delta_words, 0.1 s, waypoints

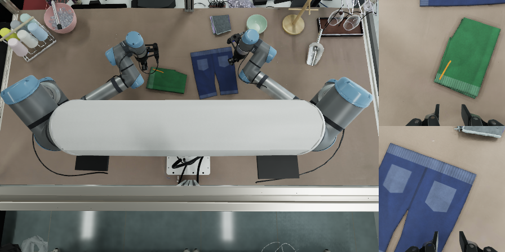R 271 1438 698, -9 100 4, 85 5 52, 41. L -273 1368 650, -1 100 6, 16 6 -99, 41. Camera 1530, -1 98 20, 100 1 0

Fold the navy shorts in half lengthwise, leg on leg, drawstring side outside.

R right 5 down 15 near 45 tipnear 3 cw 21 tipright 3 open 1 L left 90 up 10 near 50 tipnear 2 tipright 1 open 1
